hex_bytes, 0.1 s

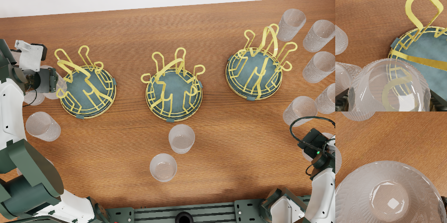R 450 826 181, 39 81 43, 74 -1 -67, 93. L -379 742 377, -1 86 51, 100 5 -7, 67. Camera 903, -2 94 34, 100 2 0

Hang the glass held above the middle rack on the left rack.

7FA8078008008008000008078067FC800800800B8E
